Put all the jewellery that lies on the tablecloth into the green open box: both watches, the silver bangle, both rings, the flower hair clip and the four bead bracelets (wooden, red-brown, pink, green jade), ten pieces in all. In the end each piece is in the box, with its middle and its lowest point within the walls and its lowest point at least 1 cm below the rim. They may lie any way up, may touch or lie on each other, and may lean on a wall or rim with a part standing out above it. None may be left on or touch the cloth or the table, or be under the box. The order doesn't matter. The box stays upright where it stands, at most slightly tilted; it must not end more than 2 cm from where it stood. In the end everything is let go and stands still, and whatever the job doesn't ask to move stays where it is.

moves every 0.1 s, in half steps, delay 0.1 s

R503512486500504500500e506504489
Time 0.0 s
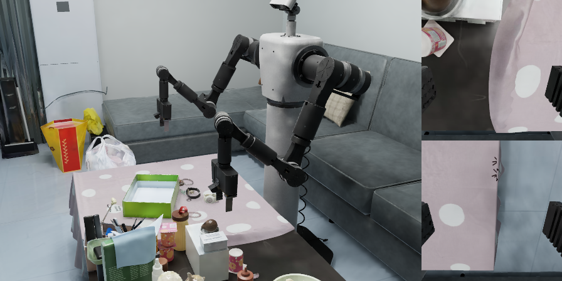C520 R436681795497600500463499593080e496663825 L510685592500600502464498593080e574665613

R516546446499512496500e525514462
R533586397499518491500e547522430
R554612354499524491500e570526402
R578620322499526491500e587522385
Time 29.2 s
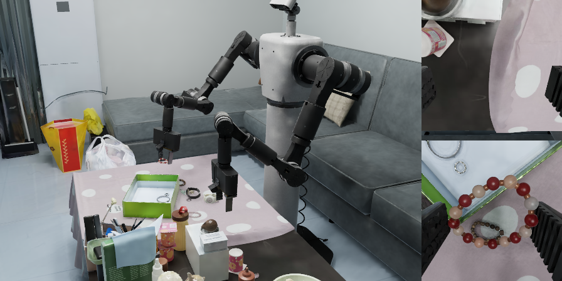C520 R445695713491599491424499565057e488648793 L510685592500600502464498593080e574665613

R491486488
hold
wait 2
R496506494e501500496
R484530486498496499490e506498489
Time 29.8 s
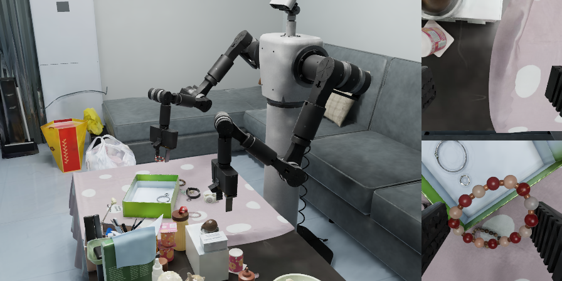C520 R441690708490599490421499562057e486643788 L510685592500600502464498593080e574665613

R474560473497492501490e511498481
R471584470497488501490e515498471
R477598470499486502490e518496468
R488602474501486503490e519496466
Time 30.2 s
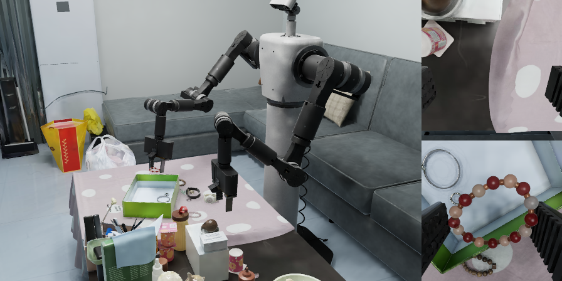C520 R435704702489599487417498556057e489643784 L510685592500600502464498593080e574665613

R501596479502484501490e518496468
R509578486502486501490e515496476
R509550493500492500490e509498486
R505518498e504500495
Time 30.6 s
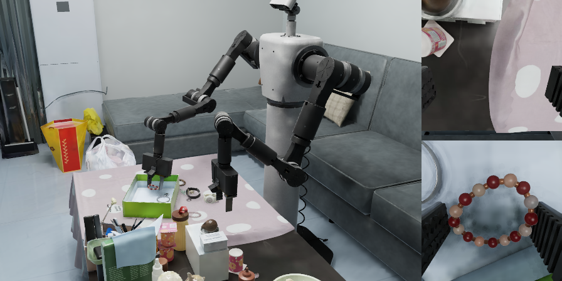C520 R434722699488598486412496547057e492642779 L510685592500600502464498593080e574665613

hold
hold
hold
hold
R502500501500500500514
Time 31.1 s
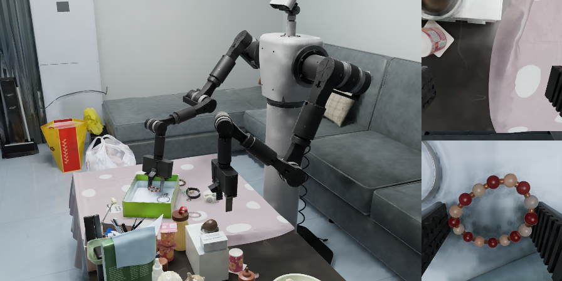C520 R434724698489598486411496546057e492642778 L510685592500600502464498593080e574665613

R500500500500500500513
R500502500500500500505
hold
hold
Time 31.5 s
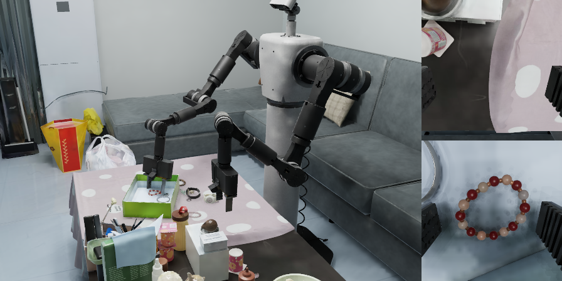C520 R434724699489598486411496546070e492642778 L510685592500600502464498593080e574665613

hold
R503478503
R506458507503498499500
R518444521504484499500
R532432540504470499500
